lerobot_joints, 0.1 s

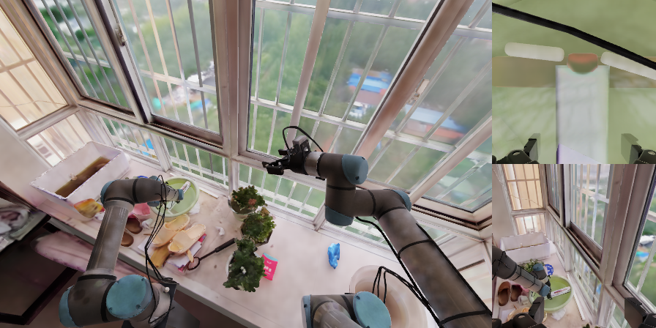R joints 95 -113 122 -150 -53 -206, 426 -52 881, 57 64 -51, 75 -66 0, 88. L joints 101 -3 63 -156 -104 40, 721 582 48, 14 -22 -96, 51 85 -12, 88. Camera -112 27 1431, 67 2 -74, 6 -100 3
{"right_j1.pos": 94.6, "right_j2.pos": -112.9, "right_j3.pos": 122.1, "right_j4.pos": -149.7, "right_j5.pos": -53.5, "right_j6.pos": -206.0, "right_grip.pos": 100, "left_j1.pos": 100.5, "left_j2.pos": -3.1, "left_j3.pos": 63.0, "left_j4.pos": -155.8, "left_j5.pos": -104.3, "left_j6.pos": 40.2, "left_grip.pos": 100}

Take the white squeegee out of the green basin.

{"right_j1.pos": 94.6, "right_j2.pos": -112.9, "right_j3.pos": 122.1, "right_j4.pos": -149.7, "right_j5.pos": -53.5, "right_j6.pos": -206.0, "right_grip.pos": 100, "left_j1.pos": 100.4, "left_j2.pos": -2.5, "left_j3.pos": 62.5, "left_j4.pos": -155.9, "left_j5.pos": -104.3, "left_j6.pos": 40.1, "left_grip.pos": 100}
